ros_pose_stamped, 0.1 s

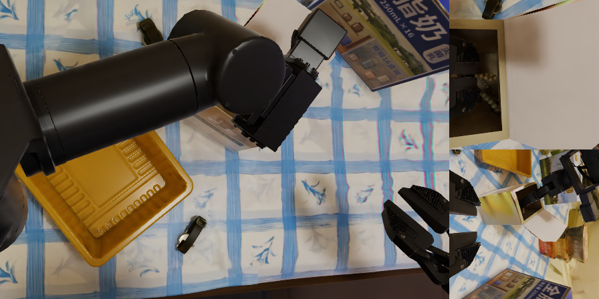R 258 -270 268, 71 46 -53, 54 -84 0, 22. L 440 -70 152, 25 -18 -95, -58 -82 0, 4. Camera 300 191 852, 6 -31 -95, -2 -95 31
right_pose: {position: {x: 0.2580, y: -0.2704, z: 0.2678}, orientation: {x: -0.840, y: -0.245, z: -0.465, w: 0.138}}
right_gripper: {position: 0.0223}
left_pose: {position: {x: 0.4405, y: -0.0695, z: 0.1524}, orientation: {x: 0.941, y: -0.300, z: 0.149, w: 0.049}}
left_gripper: {position: 0.0040}

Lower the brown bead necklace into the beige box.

right_pose: {position: {x: 0.2580, y: -0.2704, z: 0.2676}, orientation: {x: -0.839, y: -0.245, z: -0.465, w: 0.138}}
right_gripper: {position: 0.0228}
left_pose: {position: {x: 0.4360, y: -0.0713, z: 0.1297}, orientation: {x: 0.945, y: -0.298, z: 0.126, w: 0.042}}
left_gripper: {position: 0.0000}
